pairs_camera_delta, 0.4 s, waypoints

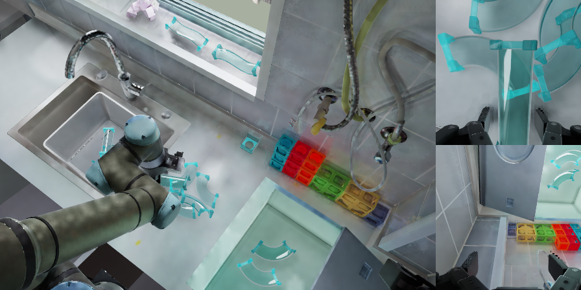R 316 215 483, 30 8 95, -82 -48 30, 88. L -180 110 1004, 0 47 88, -22 86 -46, 59. Camera 1156, 0 -47 -88

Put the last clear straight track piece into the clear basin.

L: position x=-1 y=+1 z=+0 rotation rx=+0.0 ry=-0.1 rz=+0.0 grip=-58
